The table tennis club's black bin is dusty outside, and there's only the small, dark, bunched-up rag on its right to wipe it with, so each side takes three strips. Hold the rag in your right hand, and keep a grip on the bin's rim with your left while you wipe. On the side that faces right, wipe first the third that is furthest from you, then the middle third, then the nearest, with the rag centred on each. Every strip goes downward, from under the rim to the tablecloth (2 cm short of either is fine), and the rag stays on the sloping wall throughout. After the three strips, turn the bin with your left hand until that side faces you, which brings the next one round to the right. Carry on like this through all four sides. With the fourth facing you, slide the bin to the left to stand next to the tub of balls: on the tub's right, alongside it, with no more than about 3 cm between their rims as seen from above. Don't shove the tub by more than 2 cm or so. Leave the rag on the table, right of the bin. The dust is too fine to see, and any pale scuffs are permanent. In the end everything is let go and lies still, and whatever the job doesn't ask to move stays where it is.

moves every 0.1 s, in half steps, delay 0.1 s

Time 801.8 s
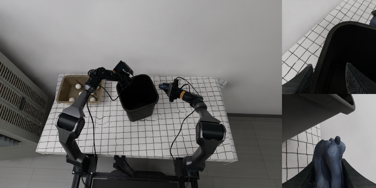C561 R529709383432534565515419557027 L480694387558569544565492425041

L451492472506422496500
L455498472506430498500
L463496478506442496500
L460500468504432498500
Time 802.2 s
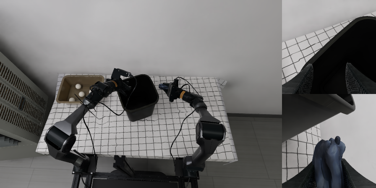C561 R529709383432534565515419557027 L471693380531569565592495461041

L467498474506444498500
L454504458504426500500
L452506452502422502500
L451508446502414500500
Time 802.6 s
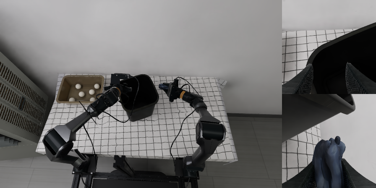C561 R529709383432534565515419557027 L466693374506567574600496496041

L460508460502432502500
L475508473502452502500
L485506489502474502500
L494504498502488502500
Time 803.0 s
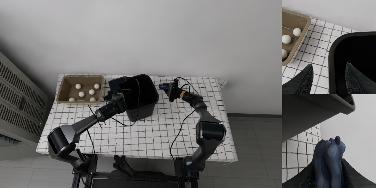C561 R529709383432534565515419557027 L460693366479567571595496531041

L498502502
L500502504
L502502504
L502502504
